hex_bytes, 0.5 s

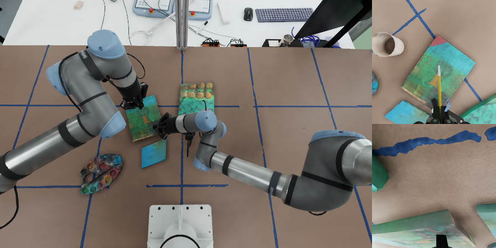R -129 795 269, -74 66 13, -17 0 -98, 0. L -175 644 314, 6 100 -5, 60 0 80, 5. Camera 829, 2 94 34, 100 -2 0

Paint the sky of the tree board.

800800800800800800FF77B87057CC80F802937FFD
